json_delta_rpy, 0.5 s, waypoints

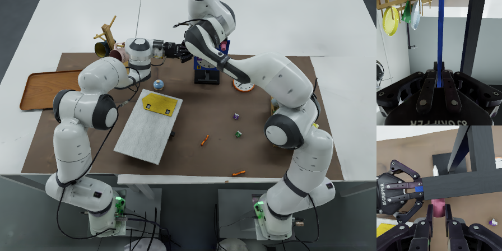R 619 -37 365, 31 -2 -95, -16 -99 -3, 18. L 656 -35 280, -3 -100 -8, 100 -3 -3, 8. Camera -168 -4 1145, 44 1 -90, 2 -100 0

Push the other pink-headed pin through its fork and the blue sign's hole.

{"right": {"position": {"x": 1.1, "y": -1.4, "z": 0.0}, "rotation": {"roll": -0.3, "pitch": -0.1, "yaw": -0.6}, "grip": 0.41}, "left": {"position": {"x": 0.1, "y": -0.1, "z": -0.5}, "rotation": {"roll": 0.0, "pitch": 0.1, "yaw": 0.0}, "grip": 0.30}}
